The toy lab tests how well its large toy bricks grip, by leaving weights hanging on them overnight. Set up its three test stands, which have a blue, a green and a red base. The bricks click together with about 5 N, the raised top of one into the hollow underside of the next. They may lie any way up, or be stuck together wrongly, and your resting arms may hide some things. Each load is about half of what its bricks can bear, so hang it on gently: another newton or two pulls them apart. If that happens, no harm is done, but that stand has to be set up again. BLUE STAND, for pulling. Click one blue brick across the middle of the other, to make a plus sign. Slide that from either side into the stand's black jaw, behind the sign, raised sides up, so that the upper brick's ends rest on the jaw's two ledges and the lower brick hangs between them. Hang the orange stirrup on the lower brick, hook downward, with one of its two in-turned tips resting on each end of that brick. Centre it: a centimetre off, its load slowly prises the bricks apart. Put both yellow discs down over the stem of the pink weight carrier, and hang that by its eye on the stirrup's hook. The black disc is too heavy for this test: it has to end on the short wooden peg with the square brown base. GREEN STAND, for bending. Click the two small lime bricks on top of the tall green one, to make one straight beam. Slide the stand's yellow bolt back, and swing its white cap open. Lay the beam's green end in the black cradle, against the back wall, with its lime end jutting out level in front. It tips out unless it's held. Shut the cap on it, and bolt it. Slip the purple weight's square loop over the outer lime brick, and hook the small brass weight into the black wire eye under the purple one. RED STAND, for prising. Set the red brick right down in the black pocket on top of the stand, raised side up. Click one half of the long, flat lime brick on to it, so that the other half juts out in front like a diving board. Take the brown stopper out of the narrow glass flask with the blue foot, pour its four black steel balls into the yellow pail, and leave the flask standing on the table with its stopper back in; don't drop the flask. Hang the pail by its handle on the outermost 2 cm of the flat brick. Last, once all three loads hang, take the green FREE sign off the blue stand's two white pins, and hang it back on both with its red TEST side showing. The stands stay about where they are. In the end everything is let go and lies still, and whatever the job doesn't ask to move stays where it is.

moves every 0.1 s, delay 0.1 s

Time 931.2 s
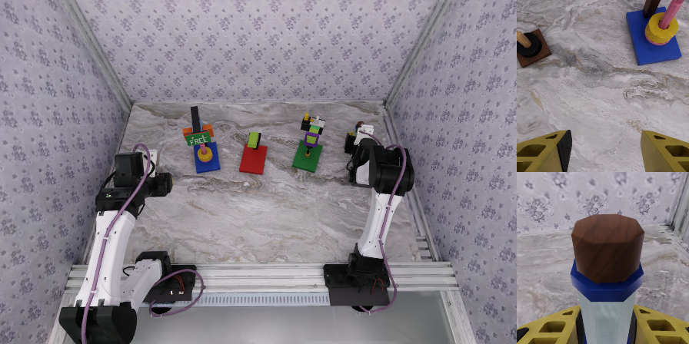C560 R597727430517516597599499483027 L419692357504580559600496498047

R501506499
R501506499
R501506499
R501505499
R501505499
R501505499
R501505499
R501505499
R501505499
R501505499
R501505499
R501505499
R501505499
R501505499
R500509499498500500530
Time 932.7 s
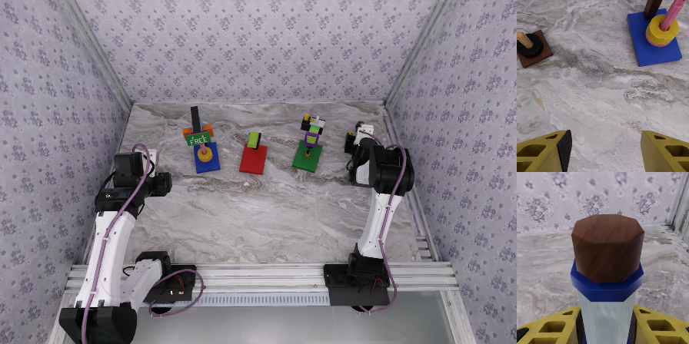C560 R597727430517516597599499483027 L419692357504580560600496498047

R500512499497500500530
R500513498497500500519
R500507498
hold
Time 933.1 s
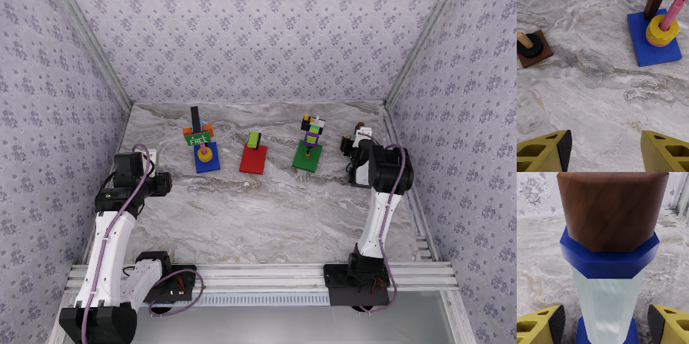C560 R597733429517523596599499483055 L419692357504580560600496498047

R501495501503501500500
R501486502505501499500
R501479503507501499500
R501479503507501499500
